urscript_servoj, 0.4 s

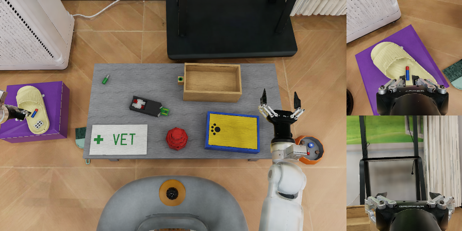R joints -85 85 49 108 13 0 -11, 517 -368 447, 99 -10 1, -10 -99 -5, 101. L joints 27 -31 20 -48 -29 31 36, 533 621 212, 38 3 -92, -35 -92 -18, 17. Camera 155 -4 1198, 34 0 -94, -1 -100 0
servoj([-1.4764, 1.4805, 0.8479, 1.8871, 0.2335, -0.0064, -0.1842]) # right
rq_move(0) # right
servoj([0.4793, -0.5358, 0.3410, -0.8434, -0.5083, 0.5472, 0.6224]) # left
rq_move(213) # left

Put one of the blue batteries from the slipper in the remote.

servoj([0.4529, -0.6035, 0.3608, -0.7337, -0.4759, 0.5000, 0.6247]) # left
rq_move(212) # left
